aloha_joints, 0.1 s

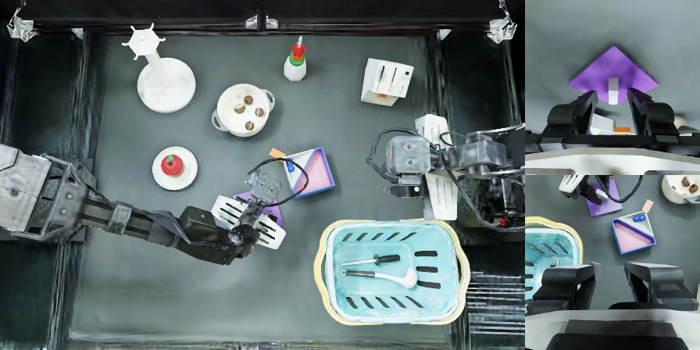R joints -1 -40 37 0 62 0, 2 -210 240, 1 50 -86, 100 0 1, 24. L joints -15 27 9 38 51 -99, -24 6 30, 43 -25 -87, 49 87 -1, 38. Camera -120 0 850, 21 0 -98, 0 -100 0
[-0.253, 0.463, 0.157, 0.655, 0.899, -1.733, 0.63, -0.019, -0.701, 0.644, 0.003, 1.082, -0.001, 0.39]

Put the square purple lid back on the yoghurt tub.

[-0.255, 0.475, 0.161, 0.663, 0.891, -1.740, 0.63, 0.002, -0.726, 0.671, -0.012, 1.073, 0.006, 0.39]
